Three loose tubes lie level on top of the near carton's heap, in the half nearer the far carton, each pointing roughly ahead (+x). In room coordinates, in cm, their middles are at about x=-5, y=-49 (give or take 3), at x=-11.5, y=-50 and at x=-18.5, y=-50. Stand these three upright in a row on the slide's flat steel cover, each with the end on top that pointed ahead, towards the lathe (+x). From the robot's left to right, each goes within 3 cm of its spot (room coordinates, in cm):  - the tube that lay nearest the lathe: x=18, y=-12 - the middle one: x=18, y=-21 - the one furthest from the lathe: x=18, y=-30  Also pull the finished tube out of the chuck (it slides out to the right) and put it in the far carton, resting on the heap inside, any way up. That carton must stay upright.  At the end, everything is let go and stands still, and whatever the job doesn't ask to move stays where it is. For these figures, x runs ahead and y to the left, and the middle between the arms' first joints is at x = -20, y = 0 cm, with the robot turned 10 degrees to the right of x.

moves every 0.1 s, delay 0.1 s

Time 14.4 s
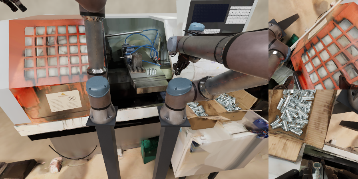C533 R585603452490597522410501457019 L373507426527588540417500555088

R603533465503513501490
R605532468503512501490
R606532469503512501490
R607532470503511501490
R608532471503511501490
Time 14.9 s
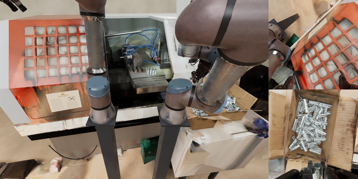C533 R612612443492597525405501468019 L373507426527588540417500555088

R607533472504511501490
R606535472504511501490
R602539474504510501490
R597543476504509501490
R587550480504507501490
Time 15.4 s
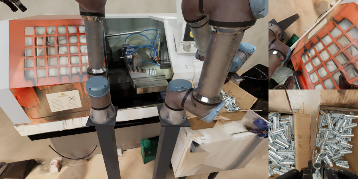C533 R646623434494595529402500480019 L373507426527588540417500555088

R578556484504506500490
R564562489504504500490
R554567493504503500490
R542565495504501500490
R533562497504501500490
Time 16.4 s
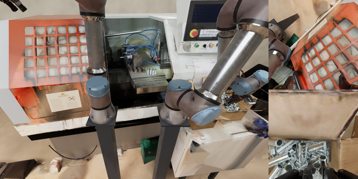C533 R672653430495593536401500486019 L373507426527588540417500555088

R502503500
R502501500
hold
hold
hold
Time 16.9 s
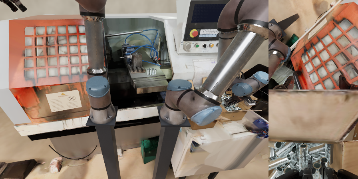C533 R672655430495593536401501486019 L373507426527588540417500555088

R501501500
hold
R499503500
R499503500
R499503500
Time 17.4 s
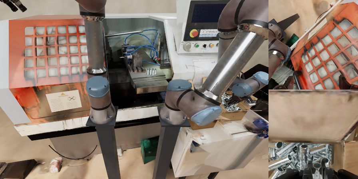C533 R673655430495593536401501486019 L373507426527588540417500555088

R499503500
R499504500
R499504500
R499504500
R500500500
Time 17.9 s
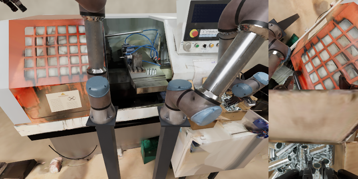C533 R673656430496593536401501486019 L373507426527588540417500555088

R500500500
R500499500
R499498499
R499497499
R499496499
R499496499
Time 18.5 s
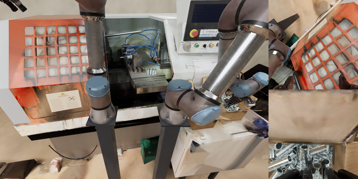C533 R673656430495593536401501486019 L373507426527588540417500555088

R499497499
R499497499500500500514
R499497499500500500510
R499496499500500500510
R500496499500500500510
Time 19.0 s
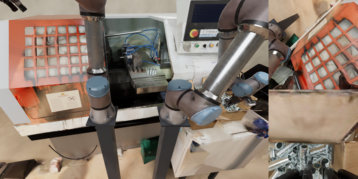C533 R673655430495593536401501486019 L373507426527588540417500555088

R500490499500500500509
R500484499
R499465499
R498447499
R474442504501500500500
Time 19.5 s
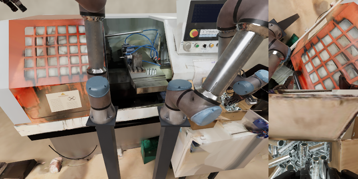C533 R672650430495593536401500486028 L373507426527588540417500555088

R451443510502500500500
R424459516503500500500
R406476520503499501500
R403489521503499501500
R405497521503499501500
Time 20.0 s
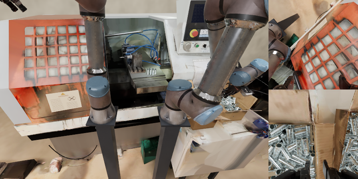C533 R654636434495592538401501486028 L373507426527588540417500555088

R422500517503500501500
R438501513
R460501508
R476501505
R487501503
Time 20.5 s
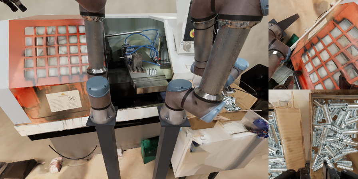C533 R635635438494591540401500485028 L373507426527588540417500555088

R494501501
R497501501
hold
hold
hold
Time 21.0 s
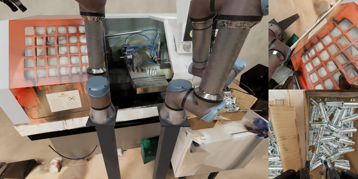C533 R632636438494591540401500486028 L373507426527588540417500555088

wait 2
R501502497497498499500
R500504494494497498500
R500509486486494495500
R500512479479492492500
R499518471470489489500
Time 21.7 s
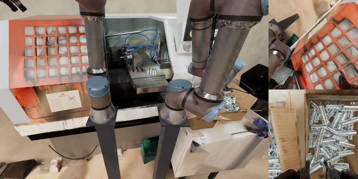C533 R632637436495594533402501482028 L373507426527588540417500555088

R499521464463486487500
R499524459458484485500
R499525456455483484500
R499525455454482483500
R500524455454482483500
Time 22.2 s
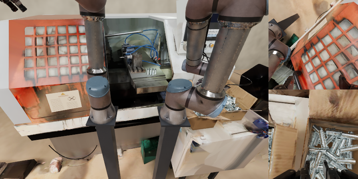C533 R631645425507600493406504467028 L373507426527588540417500555088

R500529458457483484500
R501532461460485485500
R501533472471489489500
R502533482481493493500
R501525490490496496500
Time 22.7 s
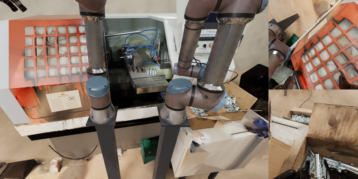C533 R631653415523588459412501453028 L373507426527588540417500555088

R501517495495498498500
R500509497
R500505498
R500502499
hold
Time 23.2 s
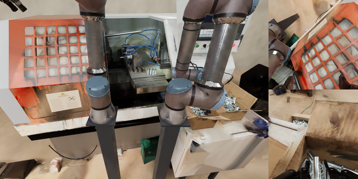C533 R631658413526585454413500450028 L373507426527588540417500555088

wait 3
R500501500
R500503500
R500505500
R499506500
R499507500
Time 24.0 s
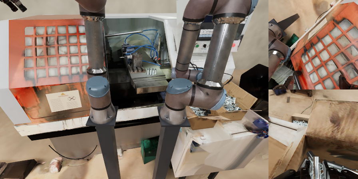C533 R631659413526585454413500450028 L373507426527588540417500555088

R499508500
R499508500
R500508500
R500508500
R500508500
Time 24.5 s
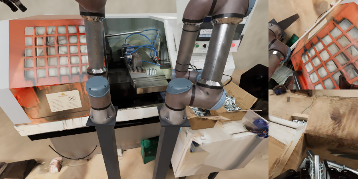C533 R631662413526585454413500450028 L373507426527588540417500555088

R500508500
R500507500
R500506500
R500504500
R500502500
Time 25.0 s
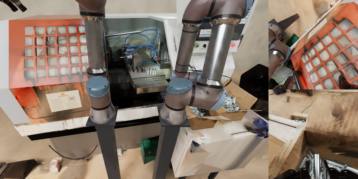C533 R631663413526585454413500450028 L373507426527588540417500555088

hold
hold
hold
R500500500500500500472
R499500500500500500472
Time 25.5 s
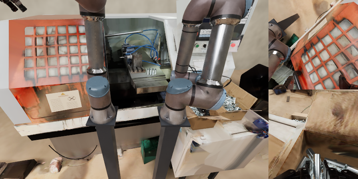C533 R631664413526585454413500450028 L373507426527588540417500555088

R499493501500500500472
R499486501
R498466503500500500481
R497449504500500500482
R487432513504504500482
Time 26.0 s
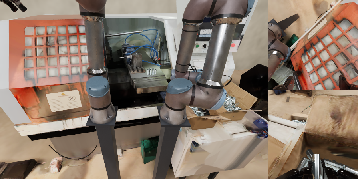C533 R631659413526585454413500450018 L373507426527588540417500555088

R476420521507508501482
R458427535514518501490
R442437546520525502490
R429450555525532502490
R422459560528536502490
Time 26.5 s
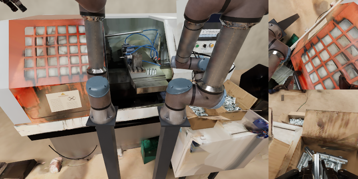C533 R620639422519590461407504465018 L373507426527588540417500555088

R418465564530538502490
R416467566530539502490
R418470568531539502490
R419472568531539501490
R423476570532538499490
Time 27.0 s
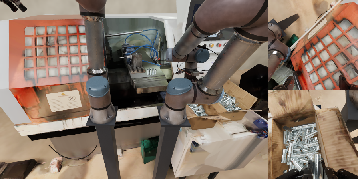C533 R596629443508599487401509506018 L373507426527588540417500555088

R426478572533538497490
R432482574533537494490
R438485576534536491490
R445489578534535487490
R450492579533534484490
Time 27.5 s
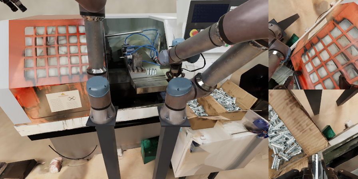C533 R578624463514598514410507542018 L373507426527588540417500555088

R456497578533532481490
R461500577533530480490
R470508569533525477490
R479515560533520476490
R490524546531513474490
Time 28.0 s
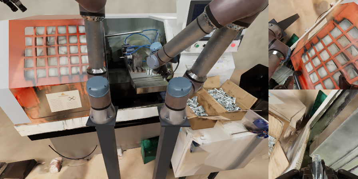C533 R567624485541584535430505571018 L373507426527588540417500555088

R499530534529508473490
R504531523524503477490
R507531515519501480490
R505526509513500487490
R503521505508500492490
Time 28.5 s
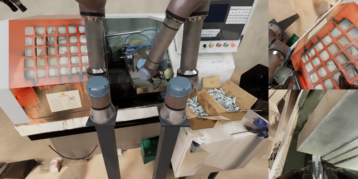C533 R566632495563559550438501578018 L373507426527588540417500555088

R502514503504500496490
R501509501
R500505501
R500502500
hold
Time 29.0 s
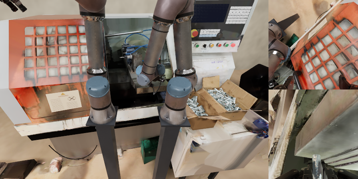C533 R567637496566553552438500578018 L373507426527588540417500555088

hold
hold
R499499500500499500514
R499499500500499500510
R498499499500500500510
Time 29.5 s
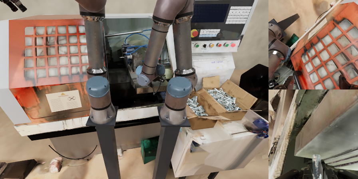C533 R566637496566553553438500578018 L373507426527588540417500555088

R498498499500500500510
R495493496498500502510
R493488494496500505500
R486475488491500511500
R480463482486499517500
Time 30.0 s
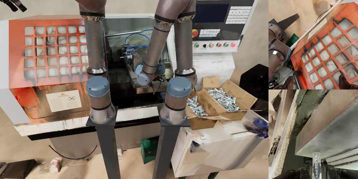C533 R566635495565555552437500578028 L373507426527588540417500555088

R487462468479494522500
R496464456473488525500
R511473445470482526500
R522482437468476526500
R531490433467473525500
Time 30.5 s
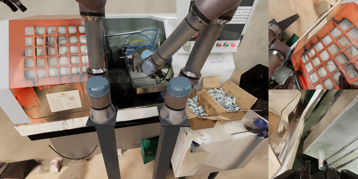C533 R563625486548577541431504573028 L373507426527588540417500555088

R537495430467471524500
R546501428466471522500
R554505426466471521500
R565513426466472517500
R572517428466474514500
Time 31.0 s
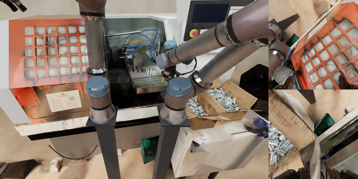C533 R578625462517598515411508545028 L373507426527588540417500555088

R579525433468476509500
R584530436469479505500
R588535440470480501500
R591538442471482499500
R588544447473483497500
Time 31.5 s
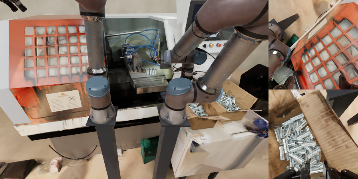C533 R603634443511598485403514519028 L373507426527588540417500555088

R584549452476485497500
R567557464482489498500
R552563474487492499500
R535558484492496499500
R523550491496498500500
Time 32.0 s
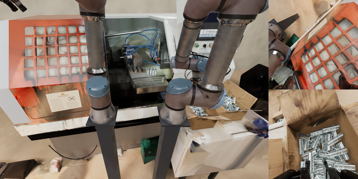C533 R623648432516593468402519504028 L373507426527588540417500555088

R513535495
R507522496
R504512498
R502505498
R501502499
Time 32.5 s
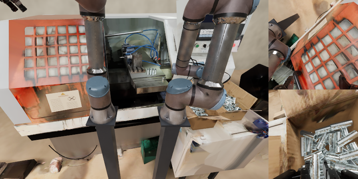C533 R627658431517592466402519502028 L373507426527588540417500555088

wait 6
R500501501500499500500
R500502501
R500503501500497500500
R500504500500497499500
R500505500500496499500
